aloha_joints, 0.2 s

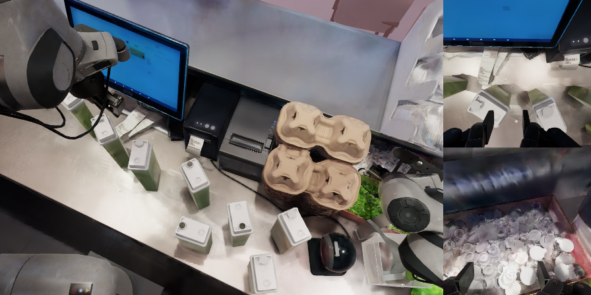R joints 110 -66 -112 -132 -136 127 98, 614 -291 55, 65 -15 -75, -23 -97 0, 80. L joints 24 -32 -3 -153 -6 127 28, 373 437 291, 14 -1 -99, -6 -100 0, 40. Camera 105 27 906, 41 18 -89, 41 -91 0
[0.410, -0.563, -0.045, -2.667, -0.101, 2.225, 0.483, 0.45, 1.916, -1.151, -1.955, -2.309, -2.367, 2.211, 1.717, 0.90]

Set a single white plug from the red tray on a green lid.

[0.410, -0.563, -0.045, -2.667, -0.101, 2.225, 0.483, 0.45, 1.902, -1.137, -1.940, -2.330, -2.355, 2.200, 1.727, 0.81]
